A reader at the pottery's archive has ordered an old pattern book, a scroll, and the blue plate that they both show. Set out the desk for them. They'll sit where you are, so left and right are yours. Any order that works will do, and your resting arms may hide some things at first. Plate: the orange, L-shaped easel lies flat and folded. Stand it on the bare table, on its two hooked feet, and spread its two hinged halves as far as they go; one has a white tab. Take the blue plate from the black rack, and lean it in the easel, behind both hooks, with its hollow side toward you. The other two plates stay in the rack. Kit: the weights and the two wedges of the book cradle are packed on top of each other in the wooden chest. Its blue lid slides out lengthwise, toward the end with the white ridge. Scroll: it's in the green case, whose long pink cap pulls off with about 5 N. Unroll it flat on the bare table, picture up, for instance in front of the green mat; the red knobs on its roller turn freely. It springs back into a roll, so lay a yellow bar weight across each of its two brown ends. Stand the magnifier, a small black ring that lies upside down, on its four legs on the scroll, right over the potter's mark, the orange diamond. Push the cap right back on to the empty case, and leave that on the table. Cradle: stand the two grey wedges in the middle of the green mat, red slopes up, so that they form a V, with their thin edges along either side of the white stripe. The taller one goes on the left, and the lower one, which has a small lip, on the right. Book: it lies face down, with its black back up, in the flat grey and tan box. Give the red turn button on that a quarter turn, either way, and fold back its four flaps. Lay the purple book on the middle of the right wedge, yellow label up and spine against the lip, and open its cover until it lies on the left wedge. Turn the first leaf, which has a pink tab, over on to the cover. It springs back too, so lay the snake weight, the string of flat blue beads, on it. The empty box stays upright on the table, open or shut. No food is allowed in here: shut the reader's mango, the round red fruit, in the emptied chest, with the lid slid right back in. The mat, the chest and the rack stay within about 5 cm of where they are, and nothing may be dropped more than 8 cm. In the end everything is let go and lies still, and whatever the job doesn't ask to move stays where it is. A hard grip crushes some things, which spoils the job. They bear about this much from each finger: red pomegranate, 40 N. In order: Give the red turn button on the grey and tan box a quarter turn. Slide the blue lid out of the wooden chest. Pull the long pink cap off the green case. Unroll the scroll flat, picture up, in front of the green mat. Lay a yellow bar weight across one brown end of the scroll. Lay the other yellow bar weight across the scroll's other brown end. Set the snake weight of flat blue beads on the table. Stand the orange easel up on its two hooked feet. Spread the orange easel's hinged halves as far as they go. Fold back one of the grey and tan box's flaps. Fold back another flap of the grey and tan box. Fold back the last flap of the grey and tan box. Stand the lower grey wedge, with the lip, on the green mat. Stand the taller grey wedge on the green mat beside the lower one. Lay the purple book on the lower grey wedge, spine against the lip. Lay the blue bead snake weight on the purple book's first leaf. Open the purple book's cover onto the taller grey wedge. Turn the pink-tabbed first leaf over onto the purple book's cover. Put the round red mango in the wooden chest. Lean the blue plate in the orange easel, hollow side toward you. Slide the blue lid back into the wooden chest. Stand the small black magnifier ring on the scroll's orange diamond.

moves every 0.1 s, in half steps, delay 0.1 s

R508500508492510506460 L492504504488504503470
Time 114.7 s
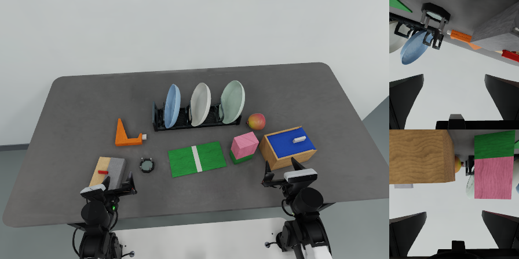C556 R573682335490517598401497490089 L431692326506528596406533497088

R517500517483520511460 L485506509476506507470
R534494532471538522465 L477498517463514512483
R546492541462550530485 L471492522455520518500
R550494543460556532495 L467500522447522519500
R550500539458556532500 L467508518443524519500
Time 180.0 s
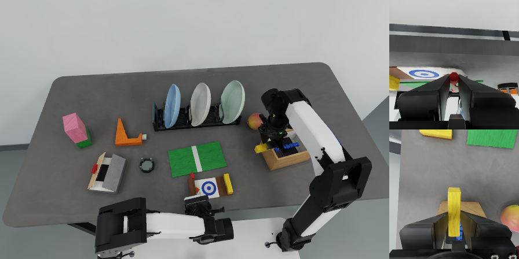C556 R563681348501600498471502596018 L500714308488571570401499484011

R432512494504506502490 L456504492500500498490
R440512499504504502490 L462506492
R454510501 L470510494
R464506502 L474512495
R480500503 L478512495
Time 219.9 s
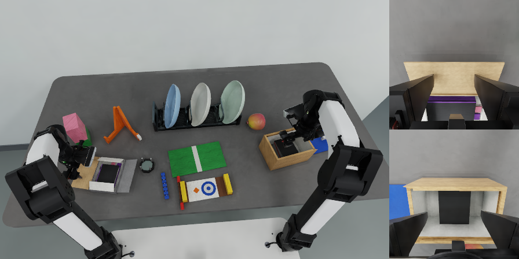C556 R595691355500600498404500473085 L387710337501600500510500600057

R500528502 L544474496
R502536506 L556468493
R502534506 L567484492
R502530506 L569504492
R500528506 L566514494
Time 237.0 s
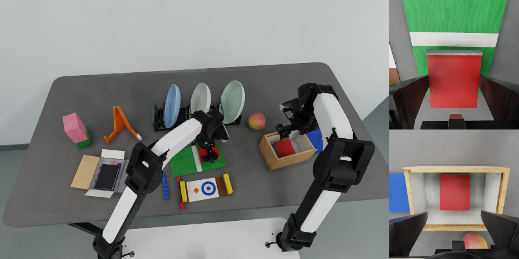C556 R593690363500600499404500473085 L512712357514599502477501597070

R500534500 L500508502502500500490
R500544502 L502510502
R502542504 L502510502504498502490
R502536506 L502510502
R502532504 L498514502
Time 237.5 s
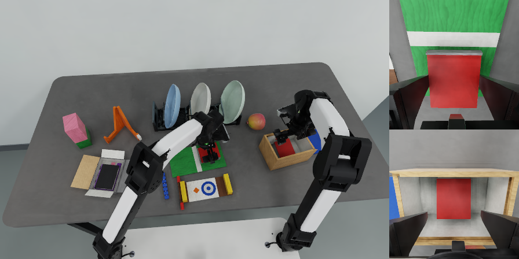C556 R593698362500600497404499473085 L513713357514599503477500597070

R502532504 L496516502
R502534504 L496514504
R502534502 L498510504
R502534502 L498508504
R502532504 L496510502
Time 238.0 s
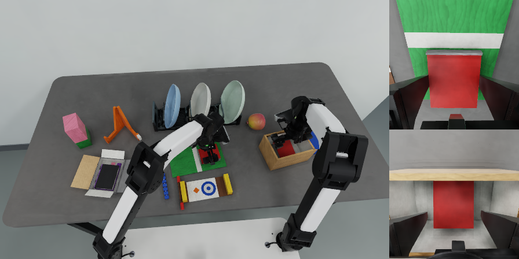C556 R593706362500600498404499473085 L513715357514599504477500597070

R502528504 L496508502
R502522502 L496504502
R502510502 L496502504
R502504502 L496504504
L496504502
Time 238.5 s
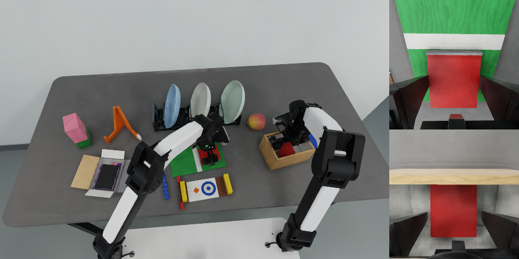C556 R593711362500600498404499473085 L513716357513599504477499597070

L498502502
hold
hold
hold
hold
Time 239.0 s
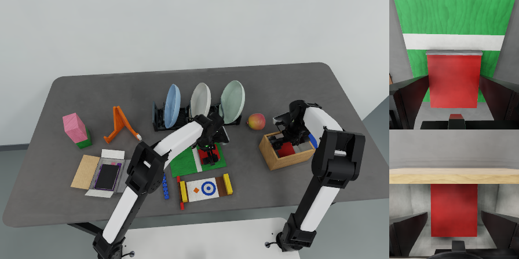C556 R593711362500600498404500473085 L513716357513599504477499597070

hold
R500500500500502500469 L500500500500500500515
R500500500500502500469 L500500500500500500515
R500500500500502500482 L500500500500500500511
R500500500500502500486
R500500500500502500486
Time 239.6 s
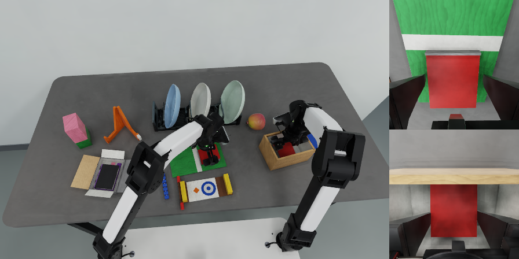C556 R593711362500600498404499474070 L512716357512599505476498597083

R500500500500500500486
hold
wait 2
L500488498
L498474496
R500488500 L490452493
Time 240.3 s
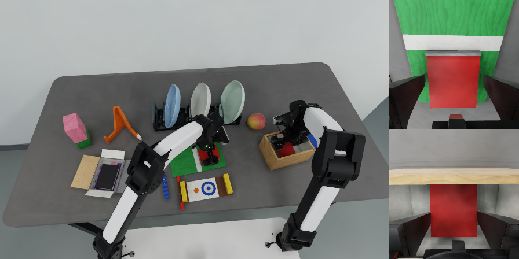C556 R593711362500600498403499474070 L512716357512599504476499597083

R498476500 L484436493
R498458498 L449432485498484500500
R498446498 L413440475496470502500
R498440498 L393446472496462502500
R498440496 L395448474498460502500
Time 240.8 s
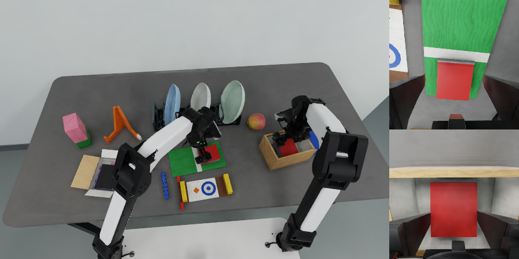C556 R593704363500600499403500474070 L501703353511599503465501594083

R496440492 L397448474498460504500
R496440494 L395448472498460504500
R496436494 L391460470496460504500
R498432494 L391472470496460504500
R483430487498492500490 L389496472496462506500
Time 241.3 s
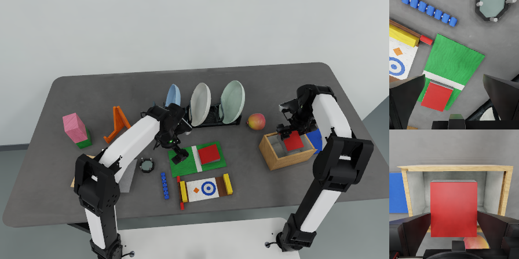C556 R593690363500600499403500474070 L476692346509600504437503577083

R465432482498484500490 L387512472498462506500
R425458474498466500490 L387522474498462504500
R398484468498452500490 L389522478500462504500
R384496466498444502490 L389524478500462504500
R388498468500444502490 L387526478500462506500
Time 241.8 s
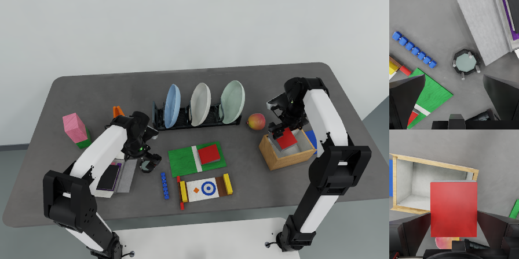C556 R578681359501600498412500452070 L449697339505600501415504553083

R389498470502446500490 L387526478500464506500
R385500474502446500490 L387524478500464506500
R387508480502446502490 L399522478500468504500
R389514484502444502490 L409520479500472504500
R388522488500444502490 L425514484500478504500
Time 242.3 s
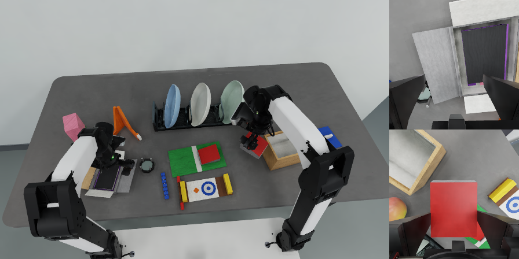C556 R550682352501600498442499419070 L424704332503600499403503524083

R386524490500444502490 L437510487500482504500
R384526492502446502490 L453508489500488504500
R384526492502446502490 L464508490500492504500
R386526492500444502490 L480502495
R388526490500444502490 L490500497
